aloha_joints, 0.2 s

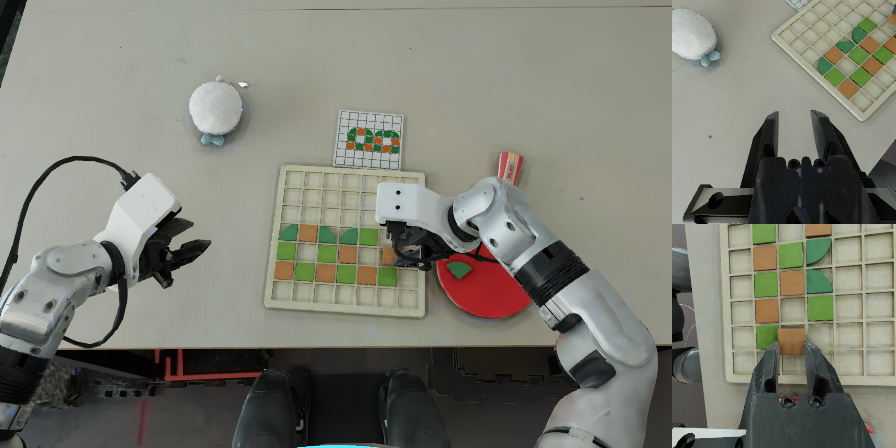R joints -57 -46 55 19 24 29 66, 305 -88 31, -3 55 -84, 99 -12 -11, 23. L joints -28 74 -24 -6 -54 39 -35, 318 180 86, 51 -54 -68, -72 -70 1, 33. Camera 89 3 678, 38 -1 -93, -2 -100 0
[-0.493, 1.297, -0.411, -0.100, -0.939, 0.681, -0.608, 0.39, -1.003, -0.806, 0.957, 0.340, 0.423, 0.500, 1.151, 0.28]

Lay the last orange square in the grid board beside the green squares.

[-0.493, 1.297, -0.411, -0.100, -0.938, 0.681, -0.608, 0.39, -1.006, -0.802, 0.958, 0.341, 0.420, 0.499, 1.147, 0.14]
